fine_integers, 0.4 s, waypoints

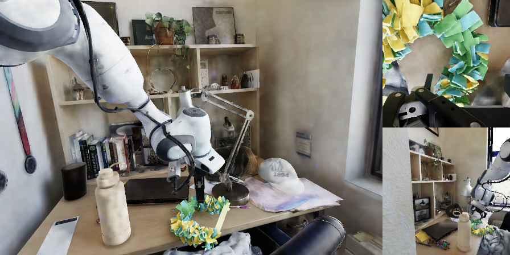R 650 -128 114, 33 15 -93, 86 36 36, 88. Camera 47 -392 490, 89 42 -19, 41 -91 -7
64998,-12772,11437,16045,24274,4578,8760

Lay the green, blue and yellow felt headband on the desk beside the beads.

68368,-10989,2828,16215,24101,4506,8760
